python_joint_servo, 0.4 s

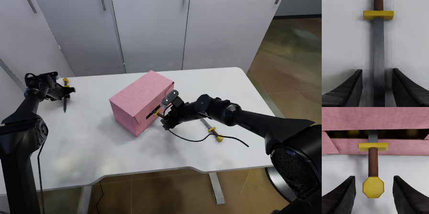R joints 21 100 -62 44 25 -61, 386 -64 74, 45 46 -77, 72 -69 1, 41. L joints 14 144 -128 -4 47 0, 601 430 15, 51 13 -85, 24 -97 0, 33. Camera -15 -10 607, 65 -5 -76, -7 -100 0
right.servo_j([0.371, 1.743, -1.080, 0.774, 0.436, -1.060])
right.gripper.move(0.041)
left.servo_j([0.240, 2.517, -2.234, -0.075, 0.818, 0.000])
left.gripper.move(0.033)

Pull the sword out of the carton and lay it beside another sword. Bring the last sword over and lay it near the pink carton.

right.servo_j([0.368, 1.743, -1.080, 0.784, 0.444, -1.078])
right.gripper.move(0.000)
left.servo_j([0.237, 2.515, -2.234, -0.073, 0.820, -0.003])
left.gripper.move(0.000)
